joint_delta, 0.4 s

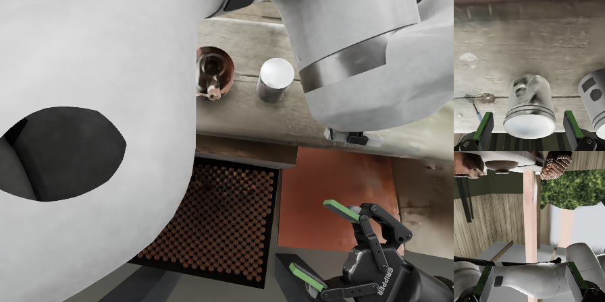R joints 22 7 -23 -174 120 88 4, 336 -125 495, 51 86 0, -86 51 0, 91. L joints -24 70 -42 -57 63 123 117, 614 -225 375, 33 -4 -94, 9 100 -1, 91. Camera 384 -21 800, 19 3 -98, 4 -100 -2

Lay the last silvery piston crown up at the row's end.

R500500500500500500500499 L533401466424477452486500
